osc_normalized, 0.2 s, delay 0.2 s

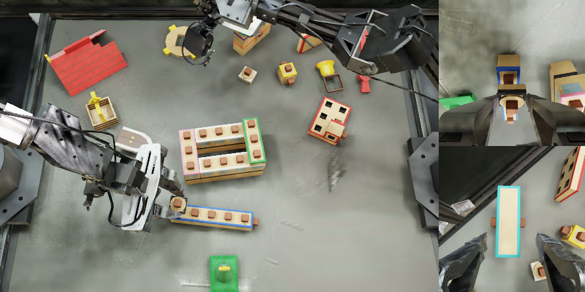R 331 -43 105, 35 -37 -86, -68 -73 4, 53. L -65 91 70, -4 -43 -90, 99 -11 1, 30. Camera -267 12 839, 38 0 -92, 1 -100 0

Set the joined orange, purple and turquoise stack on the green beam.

[0.007, -0.011, -0.014, -0.011, -0.001, 0.005, -1.00, 0.000, 0.000, 0.000, 0.000, 0.000, 0.000, 1.00]
